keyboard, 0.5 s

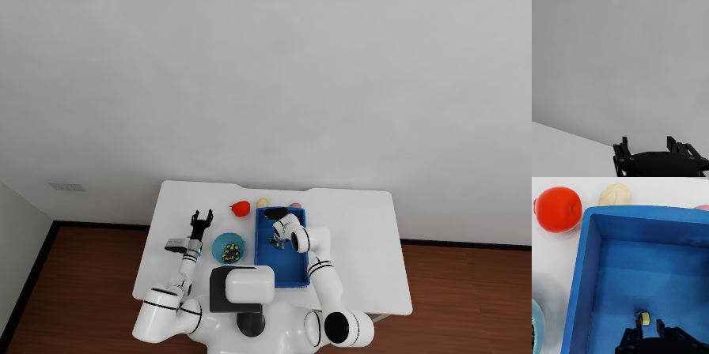R 67 1360 512, -3 98 18, 99 1 12, 26. L -264 1263 610, 15 6 99, 92 -36 -12, 62. Camera 1417, 1 84 54, 100 -1 0

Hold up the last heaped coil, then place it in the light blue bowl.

R> a1 f20 w3
